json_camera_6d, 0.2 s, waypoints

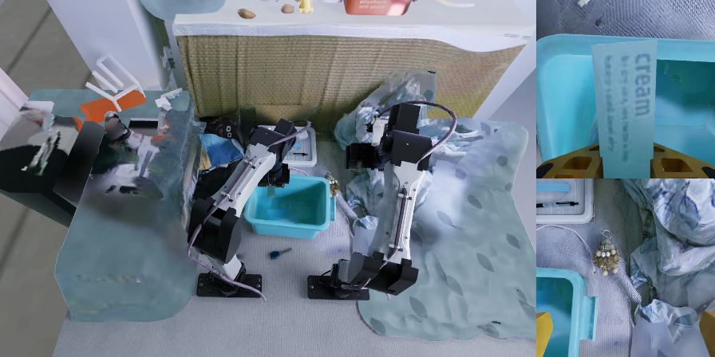R 275 -50 812, 1 2 100, 100 3 -1, 94. L 11 16 920, 2 41 91, 100 4 -4, 20. Camera 994, 0 -51 -86
{"right": {"position": [0.275, -0.050, 0.812], "rotation": [0.029, -0.999, 0.022, 1.000, 0.029, -0.012], "gripper": 0.094}, "left": {"position": [0.011, 0.016, 0.920], "rotation": [0.057, -0.912, 0.406, 0.998, 0.045, -0.040], "gripper": 0.020}}

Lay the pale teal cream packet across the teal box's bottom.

{"right": {"position": [0.275, -0.051, 0.812], "rotation": [0.029, -0.999, 0.021, 1.000, 0.029, -0.012], "gripper": 0.094}, "left": {"position": [0.035, 0.041, 0.920], "rotation": [0.047, -0.924, 0.379, 0.999, 0.034, -0.040], "gripper": 0.015}}
